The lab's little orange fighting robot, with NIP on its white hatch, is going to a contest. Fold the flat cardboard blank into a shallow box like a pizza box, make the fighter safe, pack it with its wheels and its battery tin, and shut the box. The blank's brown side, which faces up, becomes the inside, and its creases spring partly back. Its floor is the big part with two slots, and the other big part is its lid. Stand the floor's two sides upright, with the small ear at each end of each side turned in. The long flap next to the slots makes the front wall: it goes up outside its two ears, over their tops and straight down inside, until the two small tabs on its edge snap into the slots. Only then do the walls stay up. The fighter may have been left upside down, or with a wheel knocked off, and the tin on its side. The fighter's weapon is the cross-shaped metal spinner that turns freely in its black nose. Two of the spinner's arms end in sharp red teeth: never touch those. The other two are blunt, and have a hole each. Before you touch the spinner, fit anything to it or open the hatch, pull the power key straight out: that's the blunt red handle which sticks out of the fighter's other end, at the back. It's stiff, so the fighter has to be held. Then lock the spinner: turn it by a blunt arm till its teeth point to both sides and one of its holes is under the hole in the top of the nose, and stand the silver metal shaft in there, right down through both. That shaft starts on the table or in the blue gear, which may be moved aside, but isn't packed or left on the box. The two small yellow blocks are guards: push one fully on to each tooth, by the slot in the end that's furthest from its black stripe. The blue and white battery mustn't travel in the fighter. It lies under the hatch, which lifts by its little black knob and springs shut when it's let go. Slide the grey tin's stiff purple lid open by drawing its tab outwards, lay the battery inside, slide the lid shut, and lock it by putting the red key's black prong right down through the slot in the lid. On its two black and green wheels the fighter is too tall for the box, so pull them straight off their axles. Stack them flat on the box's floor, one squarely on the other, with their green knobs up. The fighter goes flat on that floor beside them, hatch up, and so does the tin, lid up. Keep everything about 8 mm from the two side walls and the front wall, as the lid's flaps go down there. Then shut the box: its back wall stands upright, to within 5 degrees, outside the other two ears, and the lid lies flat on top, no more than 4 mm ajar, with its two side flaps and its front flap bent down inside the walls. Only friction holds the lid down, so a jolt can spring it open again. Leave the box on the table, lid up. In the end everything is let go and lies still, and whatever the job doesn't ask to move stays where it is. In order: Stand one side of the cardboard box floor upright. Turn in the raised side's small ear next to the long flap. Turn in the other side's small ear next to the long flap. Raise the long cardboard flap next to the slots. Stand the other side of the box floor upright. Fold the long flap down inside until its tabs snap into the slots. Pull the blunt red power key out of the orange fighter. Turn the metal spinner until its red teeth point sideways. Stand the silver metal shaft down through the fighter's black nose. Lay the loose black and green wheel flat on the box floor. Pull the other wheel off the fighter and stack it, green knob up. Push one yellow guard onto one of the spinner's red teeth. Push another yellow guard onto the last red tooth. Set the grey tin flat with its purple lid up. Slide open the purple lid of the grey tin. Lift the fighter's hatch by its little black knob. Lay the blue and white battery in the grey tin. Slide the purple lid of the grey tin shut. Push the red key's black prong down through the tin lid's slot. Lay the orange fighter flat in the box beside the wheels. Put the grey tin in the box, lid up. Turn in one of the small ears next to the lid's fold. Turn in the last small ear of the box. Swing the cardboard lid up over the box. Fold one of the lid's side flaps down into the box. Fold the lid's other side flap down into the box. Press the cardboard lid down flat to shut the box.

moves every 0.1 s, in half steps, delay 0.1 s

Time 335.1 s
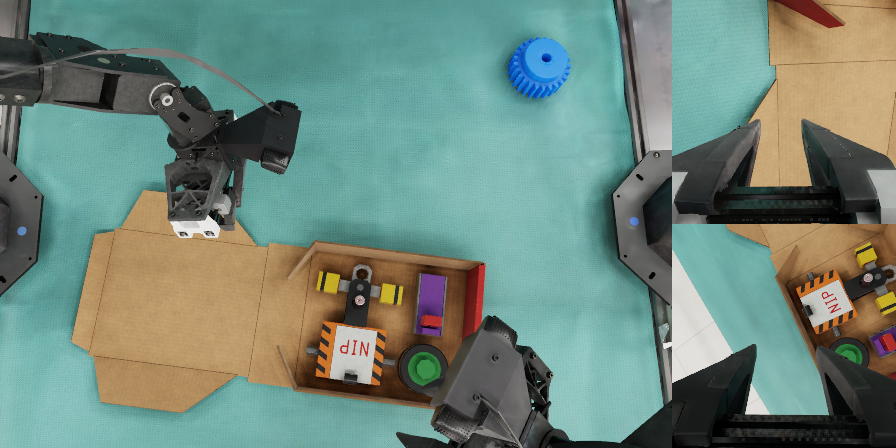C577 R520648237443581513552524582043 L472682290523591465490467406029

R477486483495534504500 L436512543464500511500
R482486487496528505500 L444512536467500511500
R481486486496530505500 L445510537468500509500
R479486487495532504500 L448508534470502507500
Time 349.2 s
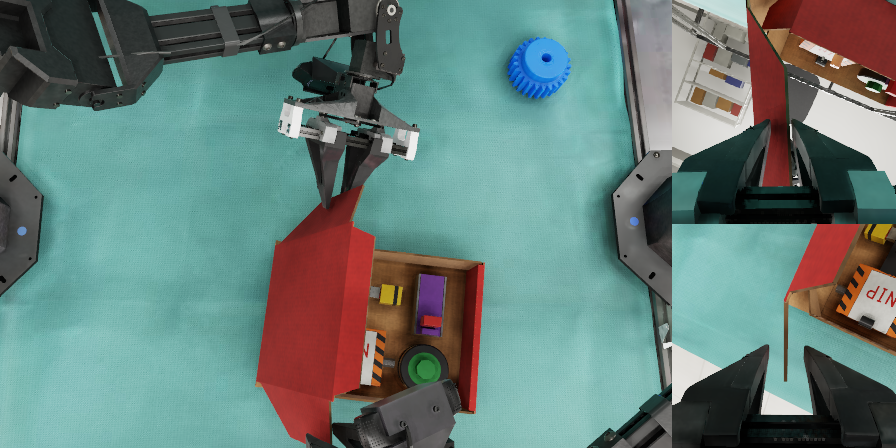C577 R498656232450577539586541530023 L502668290478541411591541496014

R500500500500500500494
R500500500500500500494
R500500500500500500494
R500500500500500500494
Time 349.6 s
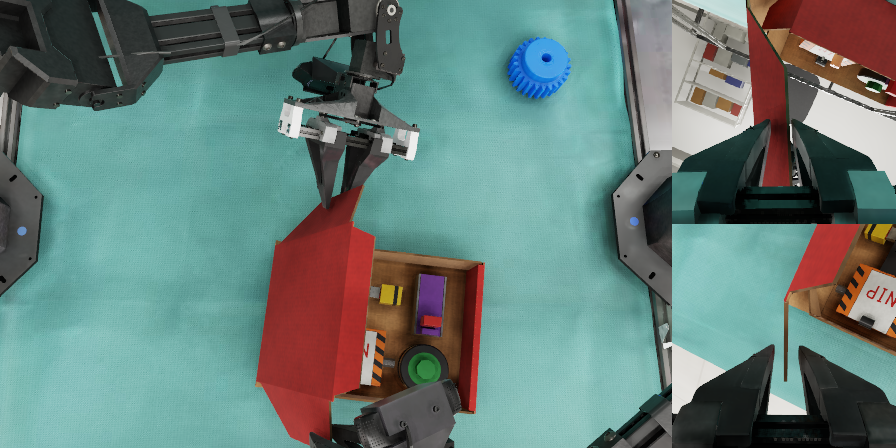C577 R498656232449577539586541530015 L502668290478541411591541496014

R500500500500500500495
R500500500500500500495
R500500500500500500495
R500500500500500500495
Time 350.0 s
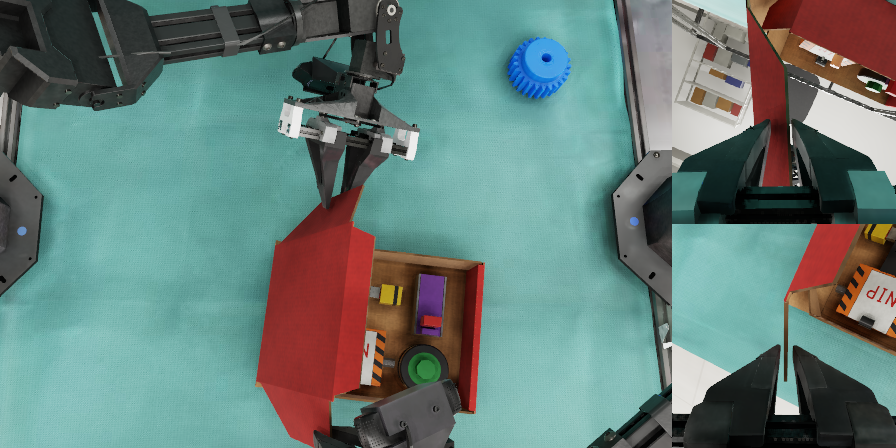C577 R498656232450577539586541530006 L502668290478541411591541496014

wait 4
R500500500500500500507
hold
hold
hold
L508486526501500498500
L515470551502498497500
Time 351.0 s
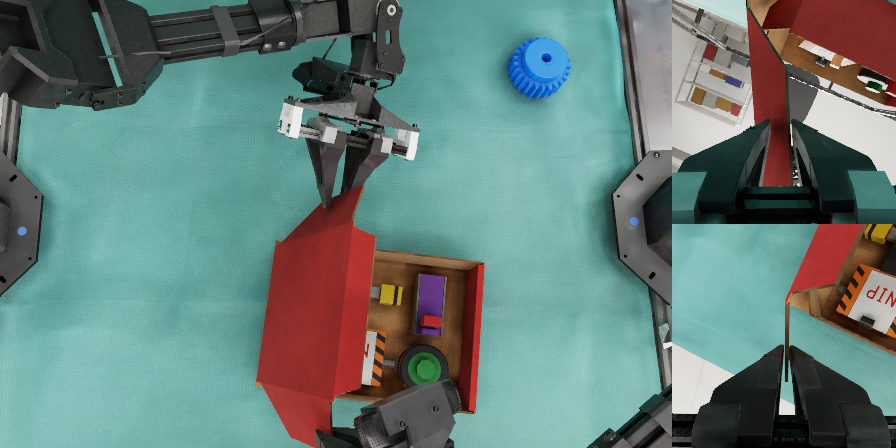C577 R498656232450577539586541530002 L503667290478541412591541496014

L516472562
L522462554511484496500
L528448536520476490500
L524454518518480489500
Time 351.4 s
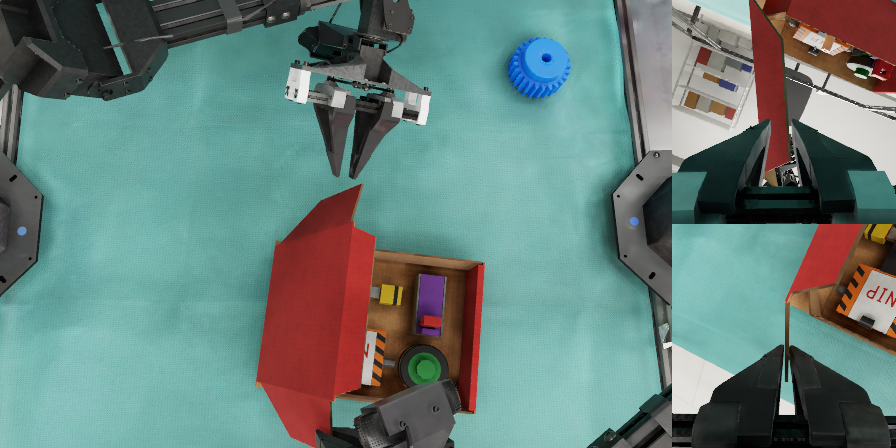C577 R498656232450577539586541530002 L506661298482545413592540502014

R509500502507486500500 L526438512520478483500
R515502503514472501500 L529430511525474483500
R516496502512476501500 L520446510518480489500
R518486503513472502500 L519444504519480487500
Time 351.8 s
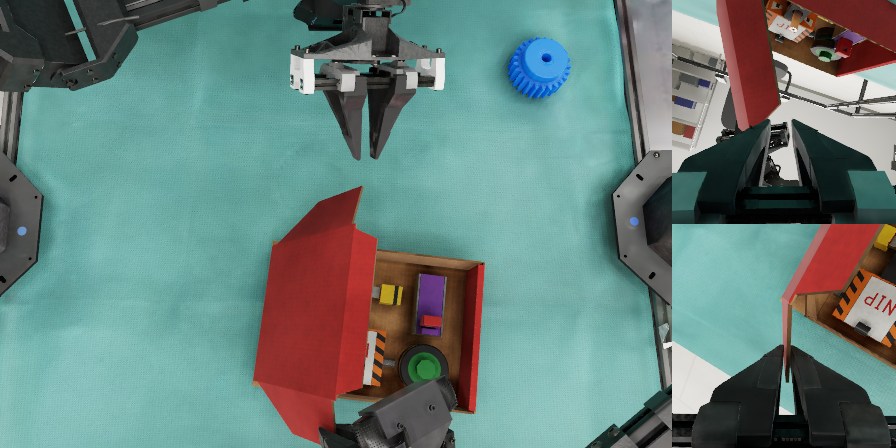C577 R499659232447576538583539540002 L511651300498557418593531519014

R520484503516466502500 L524438501523474485500
R516482502510474503500 L518450499518480486500
R518482503512474504500 L512452474512488491500
R521482505516466505500 L506456455509492494500
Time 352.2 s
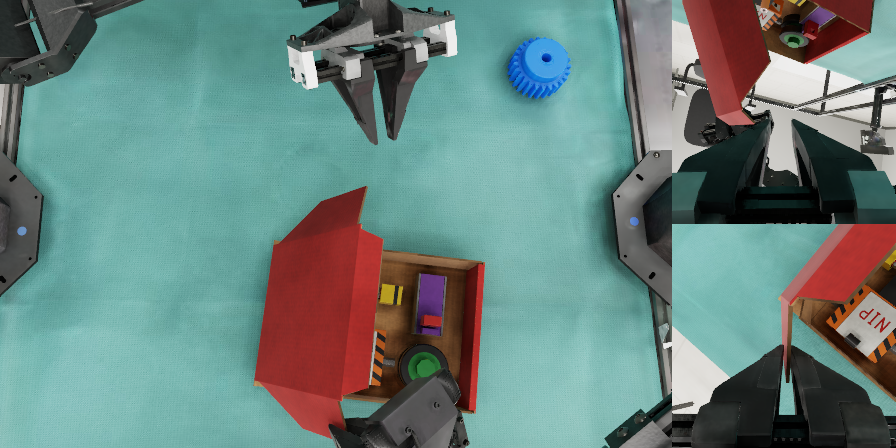C577 R502659233441573535575534556002 L514642301513565425592521534014

R521482505518464503500 L503452432506496495500
R519482504515466503500 L498456422
R518484503513472502500 L496464425
R516484505513472502500 L493468428
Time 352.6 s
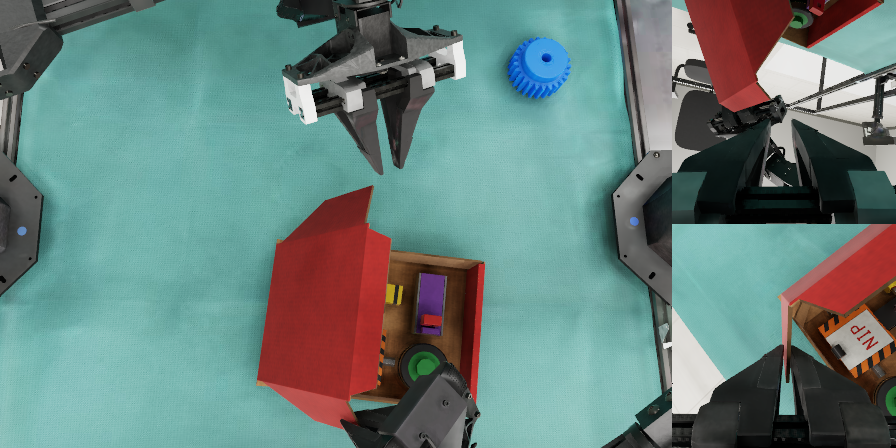C577 R505659234434569530562527573002 L515634290515567427591518536014

R514484505512474504500 L493470432
R513484502510476503500 L495472439
R510484503508482503500 L497480453
R514486505512476504500 L497492473
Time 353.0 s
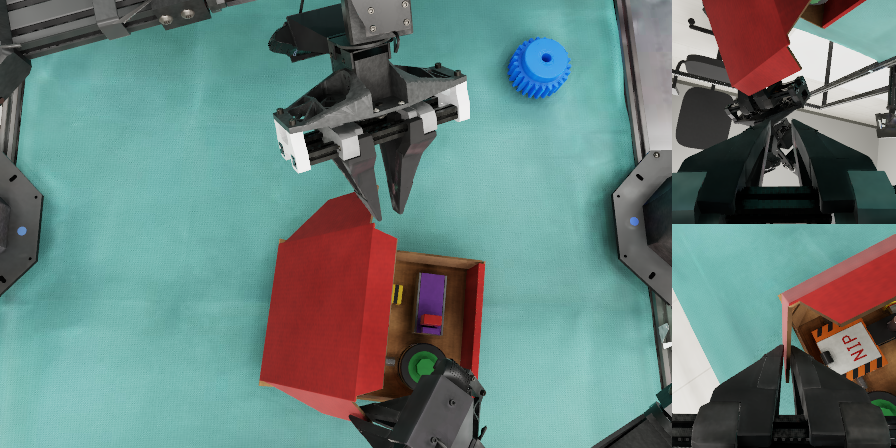C577 R507659235430567526552522583002 L514629280515567428591518536014

R516486509518466503500 L500498490
R519486511520460503500
R518486513520460503500
R516486512520460503500
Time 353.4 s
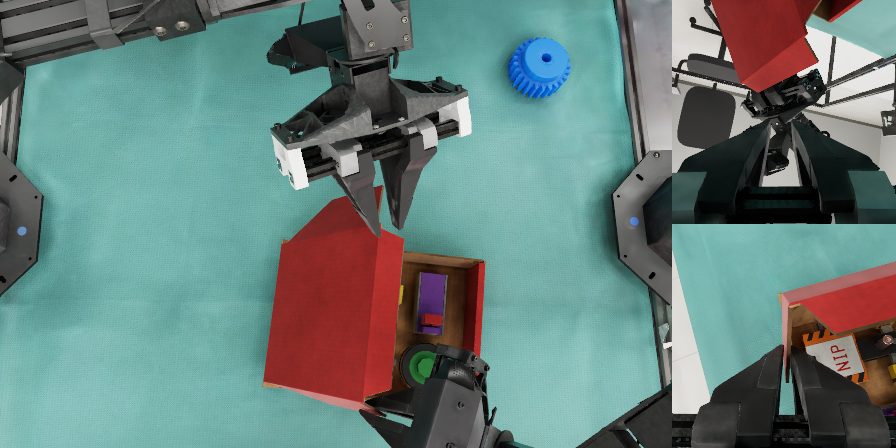C577 R509659237425564518532511594002 L513628276515567427592518536014

R513488512520462503500
R508488509513474502500
R508488509510478503500
R508488509512476501500
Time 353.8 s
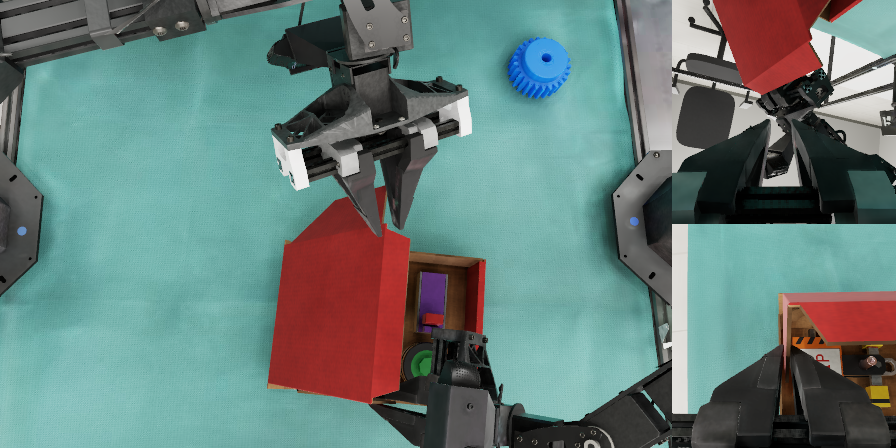C577 R512659239423562510512499599002 L514628276516567427591518536014

R509490512513476502500
R509490512513476502500
R505490506509484502500
R504492505502494501500
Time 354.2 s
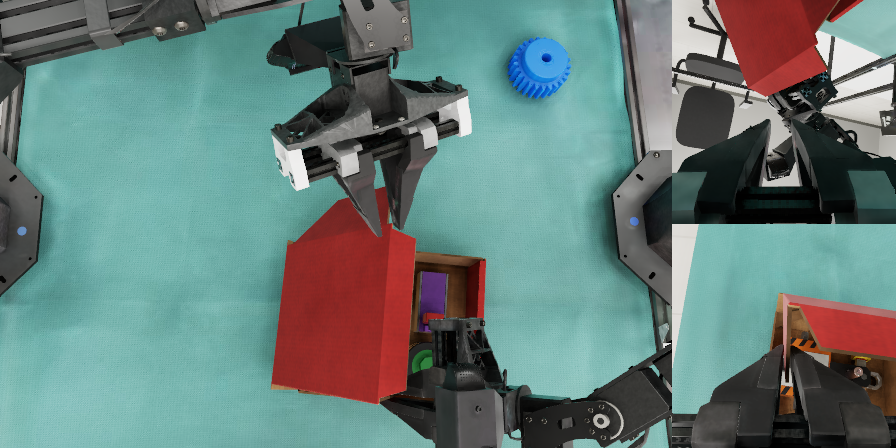C577 R513659241421562504497491600002 L514628276516567427591518536014

R500492503
R502492501
R500492503
R500492503
R500494503
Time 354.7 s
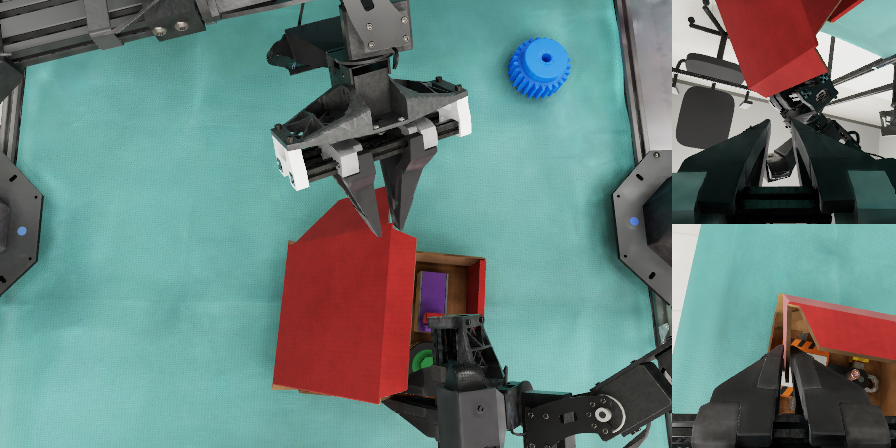C577 R513658241421562503495490599002 L514628276516567427591518536014

R500496503
hold
hold
hold
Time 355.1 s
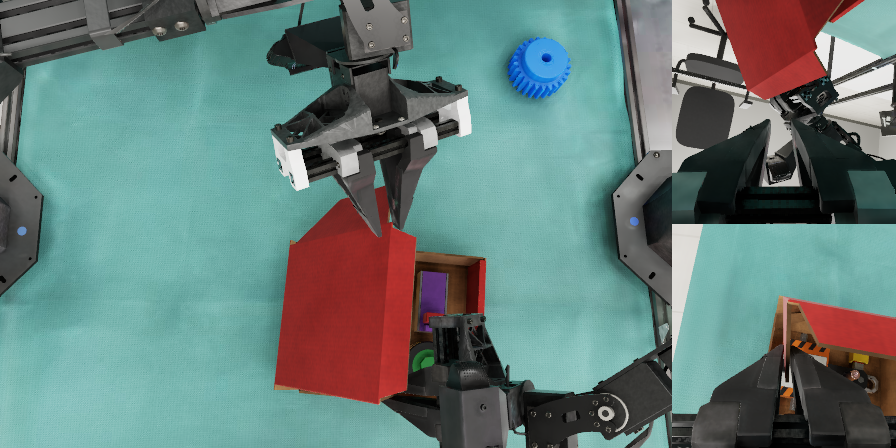C577 R513658241421561502495490599002 L514628276516567428591518536014

L511524488500498500486
L522550477500496497486
L531566465
L529570467
